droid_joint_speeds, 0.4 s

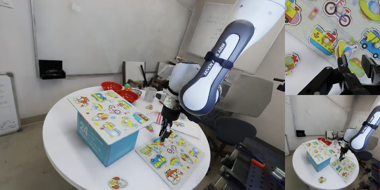R joints 3 36 -1 -138 -4 172 -32, 456 28 82, -3 -1 -100, -63 78 2, 31. Camera 254 499 485, 56 -72 -42, -69 -68 24

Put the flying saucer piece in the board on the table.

[0.03, 0.18, -0.01, 0.11, 0.01, 0.06, 0.03, 0.66]
